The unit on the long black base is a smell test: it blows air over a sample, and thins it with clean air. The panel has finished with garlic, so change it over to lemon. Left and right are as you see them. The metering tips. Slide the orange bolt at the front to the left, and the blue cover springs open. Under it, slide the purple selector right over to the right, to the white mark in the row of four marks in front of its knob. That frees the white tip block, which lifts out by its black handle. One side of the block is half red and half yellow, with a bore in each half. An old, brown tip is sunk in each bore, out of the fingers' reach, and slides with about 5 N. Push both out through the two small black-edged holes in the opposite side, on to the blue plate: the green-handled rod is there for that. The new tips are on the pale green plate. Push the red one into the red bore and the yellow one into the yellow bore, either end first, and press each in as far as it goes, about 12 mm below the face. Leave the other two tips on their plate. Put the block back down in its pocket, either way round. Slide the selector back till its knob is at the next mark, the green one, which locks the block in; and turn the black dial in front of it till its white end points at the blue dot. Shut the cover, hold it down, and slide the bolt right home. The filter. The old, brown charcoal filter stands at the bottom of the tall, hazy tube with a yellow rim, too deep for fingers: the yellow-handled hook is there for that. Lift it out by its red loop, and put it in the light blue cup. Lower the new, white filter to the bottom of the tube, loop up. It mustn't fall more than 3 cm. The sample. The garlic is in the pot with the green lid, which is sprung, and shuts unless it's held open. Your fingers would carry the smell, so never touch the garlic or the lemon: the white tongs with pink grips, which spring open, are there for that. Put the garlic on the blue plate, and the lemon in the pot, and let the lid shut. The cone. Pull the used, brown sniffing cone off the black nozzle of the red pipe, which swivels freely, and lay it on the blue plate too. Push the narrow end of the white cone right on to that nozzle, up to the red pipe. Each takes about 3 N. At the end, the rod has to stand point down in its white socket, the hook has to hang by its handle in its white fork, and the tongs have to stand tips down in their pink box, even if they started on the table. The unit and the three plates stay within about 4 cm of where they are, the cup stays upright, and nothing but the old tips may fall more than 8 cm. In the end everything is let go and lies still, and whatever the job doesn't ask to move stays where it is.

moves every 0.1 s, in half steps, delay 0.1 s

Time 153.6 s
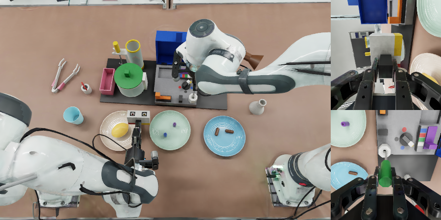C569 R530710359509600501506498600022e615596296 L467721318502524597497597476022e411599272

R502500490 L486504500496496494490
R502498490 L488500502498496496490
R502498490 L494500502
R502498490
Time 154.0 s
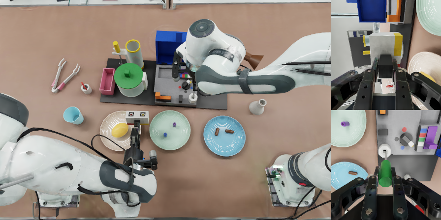C569 R530710359509600501506498600022e615596296 L465722318501525597500597475022e410599272

R502498490
R502498490
R502498492
R502498494
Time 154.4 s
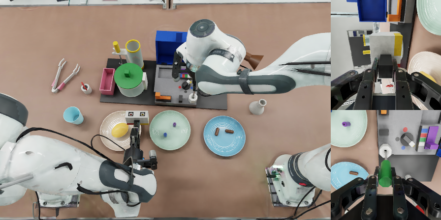C569 R530710358508600500507499600022e615596295 L465722318501526597500597474022e410599272

hold
hold
hold
hold
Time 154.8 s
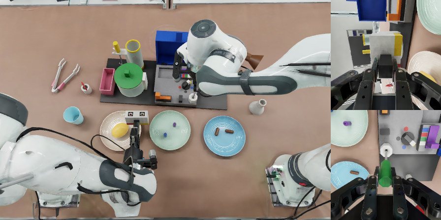C569 R530709358508600500507499600022e616596295 L465722318501526597500597474022e410599272

hold
R498508502502500502490
R500516502
R502524502
R504530502500500502490
R502532504
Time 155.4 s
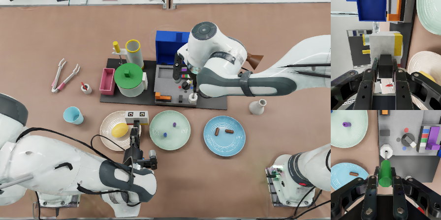C569 R530712358507600501506499600022e616596295 L465722318501526597500597474022e410599272

R500536504
R498544504
R496554506
R494546508
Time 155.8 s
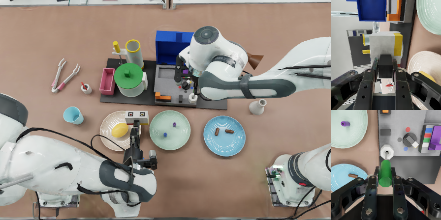C569 R531715357505600501507498600022e616596295 L465722318501526597500597474022e410599271

R494552508
R494552508
R494554508
R494548508
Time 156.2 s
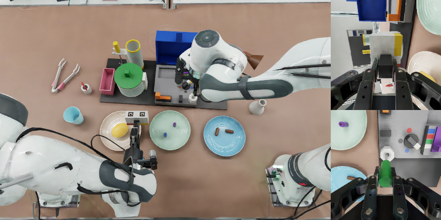C569 R531720357504600501506499600022e615596297 L465722318501526597500597474022e410599271

R494544508
R494542508
R494542508
R494542506
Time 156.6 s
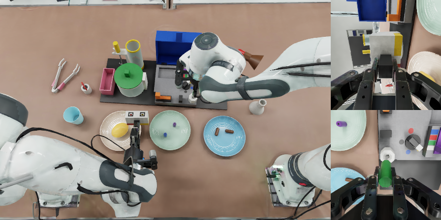C569 R531723357504600500506499600022e614597299 L465722318501526597500597474022e410599271

R494544506
R494538506
R494532506502504496490
R494526506502504494490
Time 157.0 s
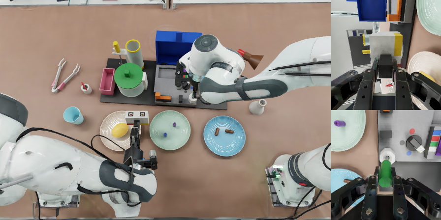C569 R531725357504600500505500600022e614598300 L465722318501526597500597474022e410599271

R494524506502504494490
R494522506502504494490
R494522506502504494490
R494522506502502494490
R494522506502502494490
R494522506502502494490
R494522506502502494490
R494522506502502494490
R492520504
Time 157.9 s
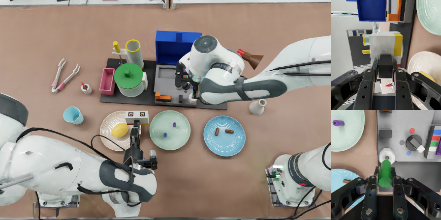C569 R531726358505600501505498600022e613598301 L465722318501526597500597474022e410599272

R492516504
R494508504
R496502506
R498502504
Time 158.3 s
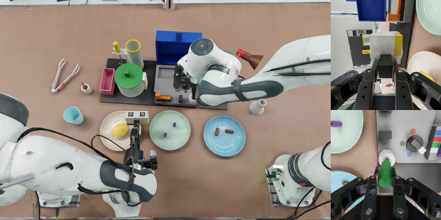C569 R530728358506600501506498600022e612599302 L465722318501526597500597474022e410599272

R498502504
R498502504500502500521
R498502504500502500521
R498502504500500500521
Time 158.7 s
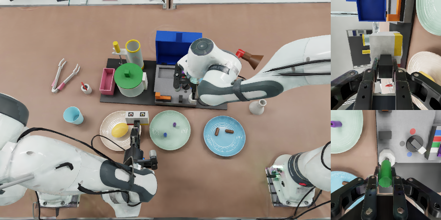C569 R530728358507600501507498600035e612599302 L465722318501526597500597474022e410599272

R498500504500500500513
R496496506
R496492506
R496490506
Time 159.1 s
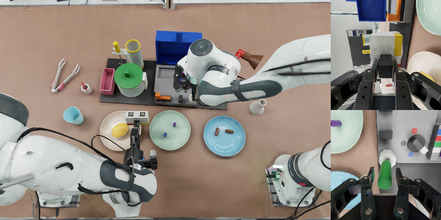C569 R530729357507600501507499600042e612599303 L465722318500526597500597474022e410599272

R496490506
R496490506
R496490506
R496490506
R496490506
R504462506
R514436504
R522422502
